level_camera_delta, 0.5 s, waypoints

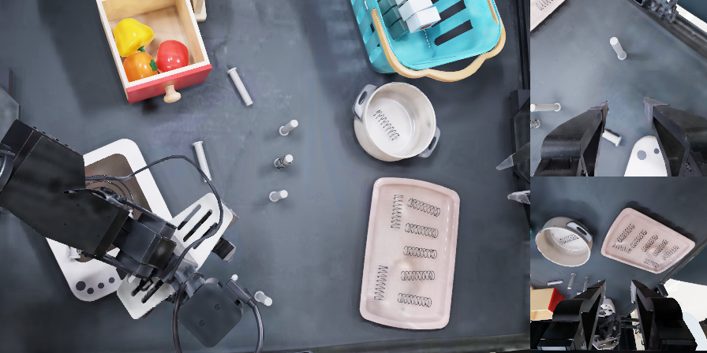R 440 540 60, -44 88 -15, 32 0 -95, 32. L 79 624 -50, 58 78 -26, -65 24 -72, 34. Camera 715, 22 97 10, 98 -22 0

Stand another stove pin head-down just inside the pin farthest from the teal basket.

R500500500500500500499 L445489521548517549501
